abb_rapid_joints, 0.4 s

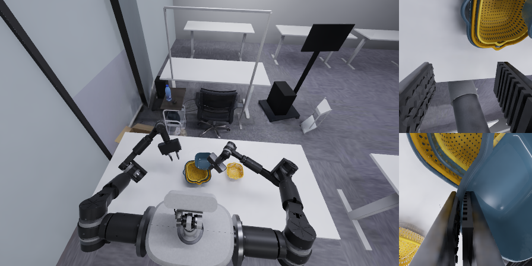R joints -27 76 24 -89 57 87 -74, 512 -91 172, 22 23 -95, 62 71 32, 3. L joints -139 -86 130 -89 -69 117 -76, 501 185 269, -32 -33 -89, 24 -93 26, 44. Camera -118 -30 1270, 66 5 -75, 9 -100 2
T_ROB_R: MoveAbsJ [-27.1,75.6,23.7,-89.1,56.6,86.5,-73.6], vmax, fine, tool0;
T_ROB_R: g_MoveTo 3.1;
T_ROB_L: MoveAbsJ [-139.1,-85.9,129.7,-88.8,-68.8,116.6,-75.7], vmax, fine, tool0;
T_ROB_L: g_MoveTo 43.7;

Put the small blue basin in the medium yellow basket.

T_ROB_R: MoveAbsJ [-28.2,79.7,22.8,-91.3,56.8,87.0,-76.3], vmax, fine, tool0;
T_ROB_R: g_MoveTo 0.0;
T_ROB_L: g_MoveTo 43.8;
